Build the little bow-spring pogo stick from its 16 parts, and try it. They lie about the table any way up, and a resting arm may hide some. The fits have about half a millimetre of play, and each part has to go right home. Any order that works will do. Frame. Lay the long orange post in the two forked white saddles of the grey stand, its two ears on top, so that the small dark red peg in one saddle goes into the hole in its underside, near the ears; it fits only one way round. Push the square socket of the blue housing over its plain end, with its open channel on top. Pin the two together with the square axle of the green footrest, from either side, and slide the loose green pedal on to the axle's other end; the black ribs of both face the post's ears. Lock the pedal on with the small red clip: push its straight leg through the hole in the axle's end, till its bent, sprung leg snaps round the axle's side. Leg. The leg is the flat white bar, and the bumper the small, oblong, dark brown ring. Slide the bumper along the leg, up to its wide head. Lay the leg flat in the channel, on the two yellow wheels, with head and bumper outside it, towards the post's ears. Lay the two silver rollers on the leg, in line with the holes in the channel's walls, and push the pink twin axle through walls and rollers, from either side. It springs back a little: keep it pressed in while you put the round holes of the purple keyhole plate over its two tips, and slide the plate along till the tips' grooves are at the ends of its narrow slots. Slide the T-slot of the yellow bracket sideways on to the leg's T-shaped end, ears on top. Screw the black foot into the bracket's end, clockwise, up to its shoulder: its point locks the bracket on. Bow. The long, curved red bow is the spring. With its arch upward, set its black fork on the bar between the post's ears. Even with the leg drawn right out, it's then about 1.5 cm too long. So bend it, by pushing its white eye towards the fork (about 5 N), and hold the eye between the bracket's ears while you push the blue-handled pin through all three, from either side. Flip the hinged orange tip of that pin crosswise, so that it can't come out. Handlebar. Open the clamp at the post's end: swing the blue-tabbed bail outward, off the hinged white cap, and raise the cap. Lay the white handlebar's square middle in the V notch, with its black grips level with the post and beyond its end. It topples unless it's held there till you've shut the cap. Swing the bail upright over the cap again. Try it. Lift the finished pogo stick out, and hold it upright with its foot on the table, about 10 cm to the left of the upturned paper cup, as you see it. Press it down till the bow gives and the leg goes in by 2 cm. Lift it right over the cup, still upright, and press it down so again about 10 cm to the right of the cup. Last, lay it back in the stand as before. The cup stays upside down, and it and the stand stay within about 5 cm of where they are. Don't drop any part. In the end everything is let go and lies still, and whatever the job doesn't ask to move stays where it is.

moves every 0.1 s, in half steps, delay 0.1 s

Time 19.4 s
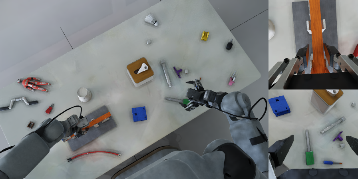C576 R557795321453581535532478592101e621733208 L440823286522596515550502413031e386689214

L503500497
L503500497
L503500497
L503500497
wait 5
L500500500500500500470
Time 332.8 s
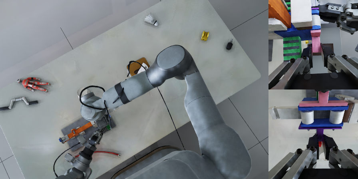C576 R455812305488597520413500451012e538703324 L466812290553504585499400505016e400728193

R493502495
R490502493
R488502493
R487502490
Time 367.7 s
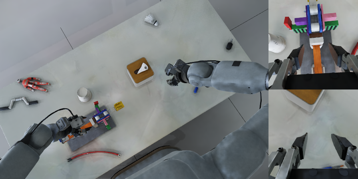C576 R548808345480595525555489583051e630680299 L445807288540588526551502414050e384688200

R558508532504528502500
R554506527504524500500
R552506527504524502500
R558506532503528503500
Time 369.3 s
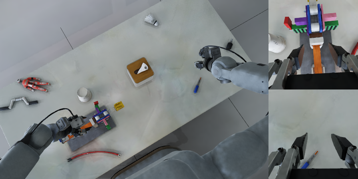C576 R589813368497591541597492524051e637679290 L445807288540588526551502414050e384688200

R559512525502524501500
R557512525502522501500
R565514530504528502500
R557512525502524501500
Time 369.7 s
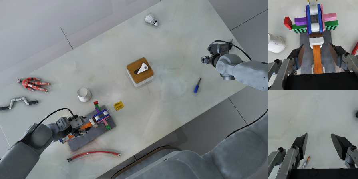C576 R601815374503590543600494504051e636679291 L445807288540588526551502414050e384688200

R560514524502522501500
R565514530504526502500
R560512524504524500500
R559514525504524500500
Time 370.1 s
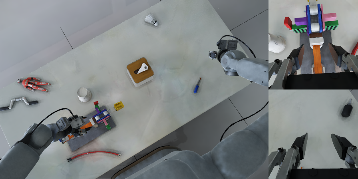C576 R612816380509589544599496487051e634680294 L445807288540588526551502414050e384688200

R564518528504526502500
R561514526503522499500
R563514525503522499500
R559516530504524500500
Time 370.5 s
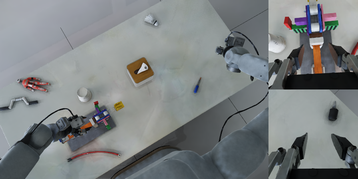C576 R622819385515589543595499470051e632682297 L445807288540588526551502414050e384688200

R561514531505524498500
R536508518503512499500
R523510517503506499500
R521518518502506501500
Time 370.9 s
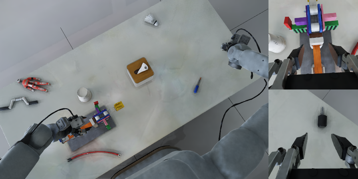C576 R630822389520588543591500459051e628684301 L445807288540588526551502414050e384688200

R520518519503506499500
R523514517503506499500
R516510513503504499500
R515508511501504498500
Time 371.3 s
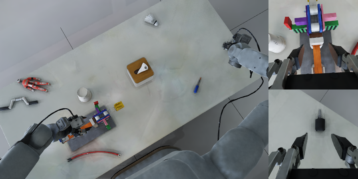C576 R634825392521587544589500455051e626687303 L445807288540588526551502414050e384688200

R510508511
R510508511502504501500e497516501
R511508509e498516499
R510508507
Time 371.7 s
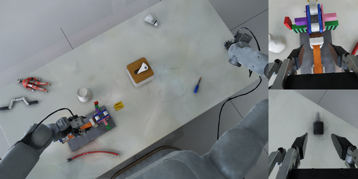C576 R636827393522587544588501453051e625689304 L445807288540588526551502414050e384688200

R504504506
hold
hold
hold
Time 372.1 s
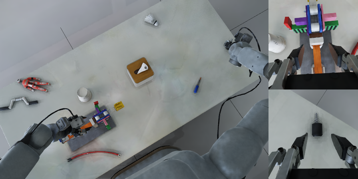C576 R636828394522587544588501453051e623691305 L445807288540588526551502414050e384688200

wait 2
R503520508 L507512503
R504536515500496500500 L513522506
R509538515 L515526505
R518530510500498496500 L512522503
R517524507 L508518501
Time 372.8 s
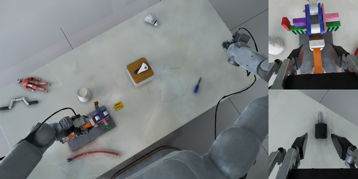C576 R636834397521587544589501455051e619696308 L447812290540588526551502414050e385690203

R509514504 L504510500
R511510505e501518494 L504510502
R508512506e501522494 L506512502
R507514505 L506512502
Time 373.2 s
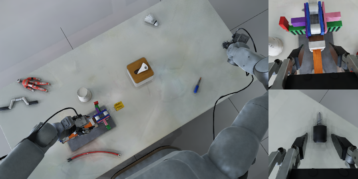C576 R638838398522587544589500455051e617700308 L448814290540588526551502414050e385692205

R506512507 L506512502
R506512507 L506512502
R506510507 L506510501
R505506504500498500460 L502506501498498499460
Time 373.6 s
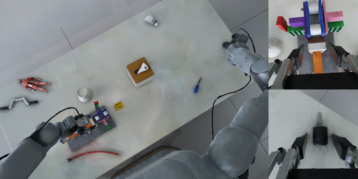C576 R638840399522587544589500455051e615703308 L449816291540588526551502414050e385693206

R504500502500498500460 L502502501498500499460
R506498501501500498460 L500500500500500500461
R504498500500500500473 L500500500500500500468
R503498499500500500473 L500500500500500500468
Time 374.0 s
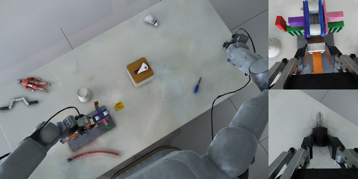C576 R638840400521587544590501456028e615704309 L449816291540588525551501414034e385693206

R504498500501500498473 L500500500500500500467
R504498500
hold
hold
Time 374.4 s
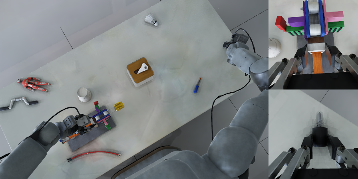C576 R638840400521587545590501456028e615703308 L449816291540588525551501414034e385693206

R504498500
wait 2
R490464493503496497490
R478428486507490494490
R450440474510484491490
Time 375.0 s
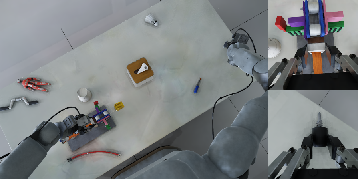C576 R639832399524584548591498458028e619699307 L449816291540588525551501414034e385693206

R424472463514478488490
R431498464508480492490
R446498464508482491490
R449486467517480486490
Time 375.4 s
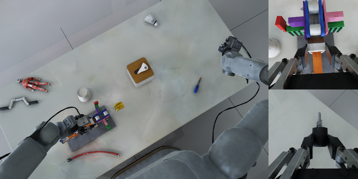C576 R628827395524576560595493471028e624692304 L449816291540588525551501414034e385693206

R452498466508484491490
R451502462507482490490
R447488466515478485490
R454502465508484491490e502512494
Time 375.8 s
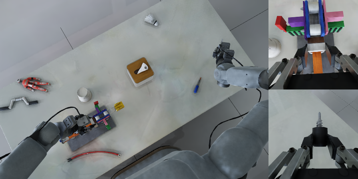C576 R617823389522567571598486483028e625693303 L449816291540588525551501414034e385693206

R451506462508484491490e500518496
R446490468514480487490
R451500468508484492490
R453502467508484491490
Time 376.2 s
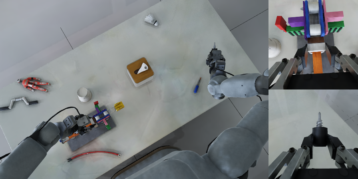C576 R607822384517559579598480494028e624696303 L449816291540588525551501414034e385693206

R449494463516478483490
R452506464507482488490e494526498
R459506465507484490490e499528491
R453490469517482486490
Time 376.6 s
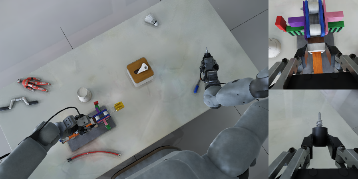C576 R599819379512549586595469504028e621700304 L449816291540588525551501414034e385693206

R454502469510484491490
R453506467507482490490
R453494467514480482490e494536489
R457504468509484489490e501534483
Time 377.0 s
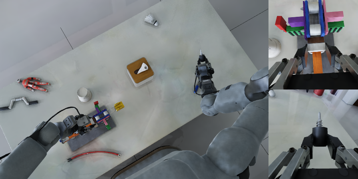C576 R588817373503539592590459514028e619705304 L449816291540588525551501414034e385693206

R461502468510486491490
R448492469515480485490
R455502472509484489490
R463504471510484487490e502530479
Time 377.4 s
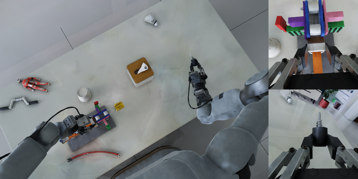C576 R578816367495531595585452520028e618712302 L449816291540588525551501414034e385693206

R451496468516478483490e506538472
R464502473511488490490
R463500475511488490490
R445492470515480485490
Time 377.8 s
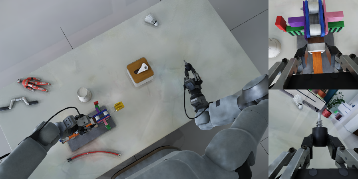C576 R570815362486521597577441524028e617717299 L449816291540588525551501414034e385693206

R459502474510484487490e507524475
R463504471510484487490e512526468
R456494470517480486490
R462498477511486490490
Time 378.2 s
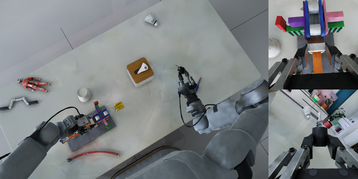C576 R559813356473513595567431529028e617722296 L449816291540588525551501414034e385693206

R460500476512486488490
R447496466516478483490e505522474
R458502471510484487490e514520467
R470500478511488490490
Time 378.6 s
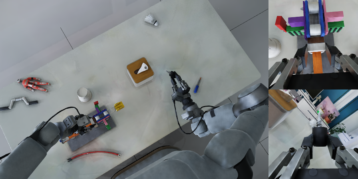C576 R550813350463508592556423530028e616726294 L449816291540588525551501414034e385693206

R449494472517480486490
R460498476512486488490
R459500474512484488490e508514477
R444496467515478485490e510516472
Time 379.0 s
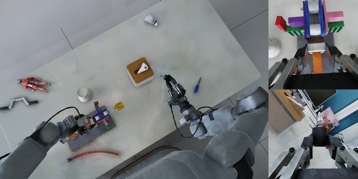C576 R539811344450503587545415528028e616728291 L449816291540588525551501414034e385693206

R467500479511488490490
R461498479511486490490
R444496469517480486490
R456500477512484488490e502512486
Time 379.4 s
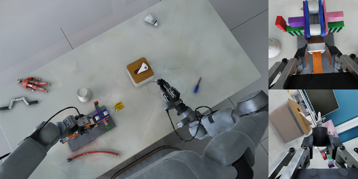C576 R530810339440499580533409524028e617730288 L449816291540588525551501414034e385693206

R456502475512484488490e505510483
R453496473517482486490
R459498480511486490490
R455500478511486490490
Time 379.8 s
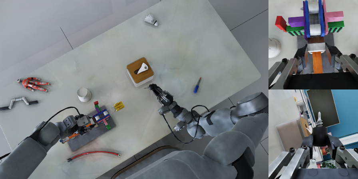C576 R521810334431498572523404519028e616731287 L449816291540588525551501414034e385693206

R442500464515480485490e496506500
R452500470512484488490e498506495
R457498479513486490490
R449500472514482488490
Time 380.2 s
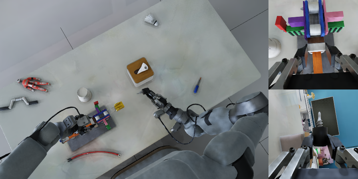C576 R511810327422498562511401511028e615732288 L449816291540588525551501414034e385693206

R450500474511484490490
R459506478508490492490
R466510479507492494490
R471512481504494495490
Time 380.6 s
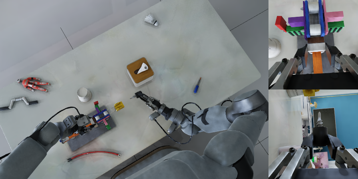C576 R502810322416499555505400505028e612732290 L449816291540588525551501414034e385693206

R481512488504496495490
R483510488503496497490
R486510492
R486508492502496496490
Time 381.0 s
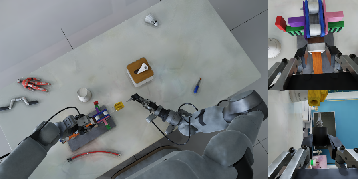C576 R499812320415499553503400503028e610734290 L449816291540588525551501414034e385693206

R486508492503496497490
R486506492503496499490
R489506491
R495504496
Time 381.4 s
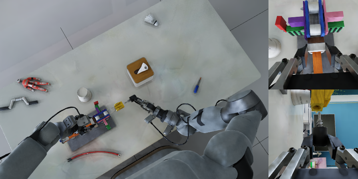C576 R496813319414499551501400501028e609735290 L449816291540588525551501414034e385693206

R497504497
R497504497
R497504497
R499502497
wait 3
R496504498499502502504
R494506498498504506500
R497508497495504507500
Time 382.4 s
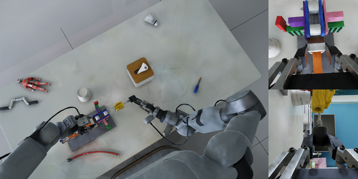C576 R495814318414499551503400502028e608736290 L449816291540588525551501414034e385693206

R500506500495506507500
R493502501498504504500
R487500494
R486498496
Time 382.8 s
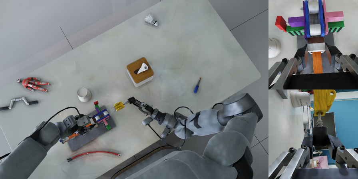C576 R494815317415498553505400504028e606739288 L449816291540588525551501414034e385693206

R485498495
R483496495
R483496493
R486496496
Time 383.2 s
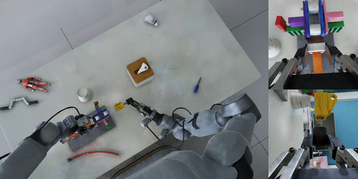C576 R492815316415498553505400504028e605740288 L449816291540588525551501414034e385693206

R488496497
R490496498
R487496499501500498500
R486496498
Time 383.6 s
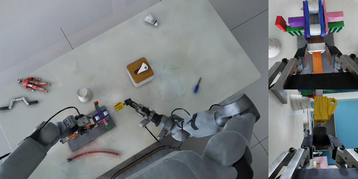C576 R490814315415498553504400503028e605740288 L449816291540588525551501414034e385693206

R488496497
R493498497
R496498498
R496498498
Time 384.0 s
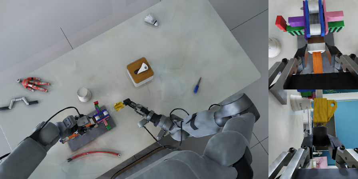C576 R489814315415498553504400503028e605739289 L449816291540588525551501414034e385693206

R496498498
R496498498
R496498498
R496498498
R496498498
R496498498
R496498498
R496498498
R496498498
R494498498
R493498495499496502500
R493500495485496494500
R493500495471496485500
R493500495465498480500
R494498493465498480500
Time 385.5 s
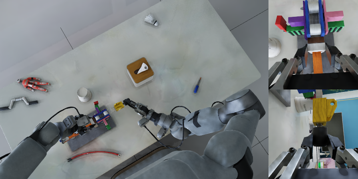C576 R489815315415515551495402519028e609733292 L449816291540588525551501414034e385693206

R494498493464498482500
R495498491464496482500
R494498493466496483500
R494496493466498483500
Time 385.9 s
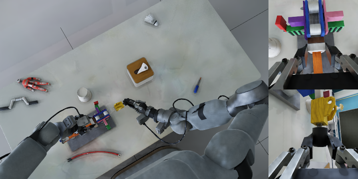C576 R488816315418539543481412543028e615722298 L449816291540588525551501414034e385693206

R494496493466498483500
R494496493466496483500
R494496493467496481500
R493496495467498481500
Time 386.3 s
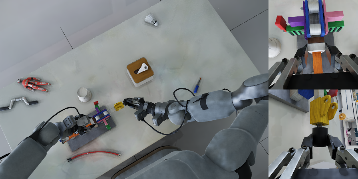C576 R489817314425560529468429563028e616715301 L449816291540588525551501414034e385693206

R493494495466498483500
R493494495466498483500
R493494495466498483500
R493494497466498483500
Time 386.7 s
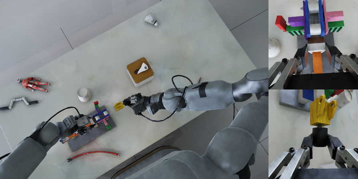C576 R489817313435575511459453578028e615711305 L449816291540588525551501414034e385693206

R492496499468498484500
R490496502468498484500
R490496502467498481500
R490494502469498482500
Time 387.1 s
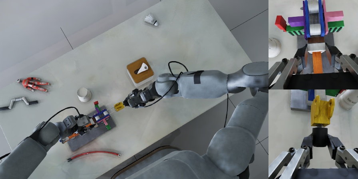C576 R489817312447584490453481586028e609710310 L449816291540588525551501414034e385693206

R490494502468498484500
R490496502466498483500
R489496504466500483500
R489496504468500484500
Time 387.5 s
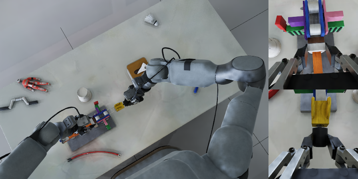C576 R490817312460586467451510586028e598711316 L449816291540588525551501414034e385693206

R489496504469500482500
R489498504467500481500
R489498504466500483500
R489498504468500484500
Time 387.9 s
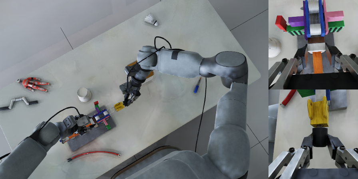C576 R490817311472580446453538580028e584714320 L449816291540588525551501414034e385693206

R489498504469500482500
R489498504467502481500
R489500506481502489500
R488502508
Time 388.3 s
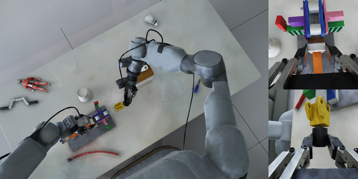C576 R490817311483570431458559569028e569717321 L449816291540588525551501414034e385693206

R489498504
R489498504
R489498504
R489498504
R489498504
R489498504
R489498504
R489498504
R490498502
R490498502
R490498502
R490498502501502503531
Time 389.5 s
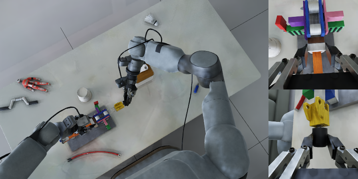C576 R490817311483570430458559569028e567718321 L449816291540588525551501414034e385693206

R490498502501502503531
R497496501499500502522
R499498502499500502506
hold
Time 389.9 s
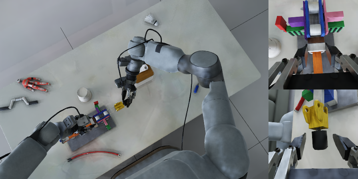C576 R489817311481570431458558570057e568718321 L449816291540588525551501414034e385693207

hold
hold
R501500503510502513500
R504504502518502525500
R511502496522502525500
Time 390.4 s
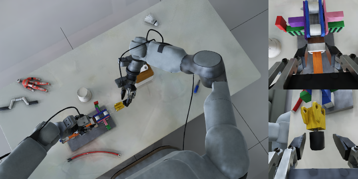C576 R489817313474572436454549574057e574717320 L449816291540588525551501414034e385693207

R504500491527502523500
R498494488530500522500
R499496487529502519500
R498496488529502519500
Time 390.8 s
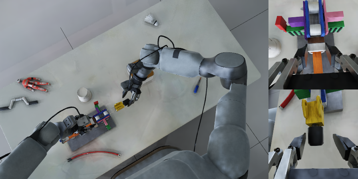C576 R488818314461580455451523584057e591714317 L449816291540588525551501414034e385693207

R500496489529502519500
R500494489529502519500
R503496488529502519500
R502498490529502519500
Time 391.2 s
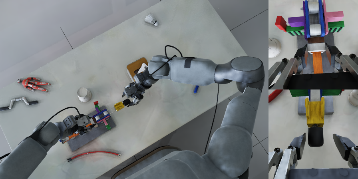C576 R488818314448582475452496587057e603712313 L449816291540588525551501414034e385693206

R503498488530504517500
R501498487530504517500
R505500485530502517500
R507504483528502516500
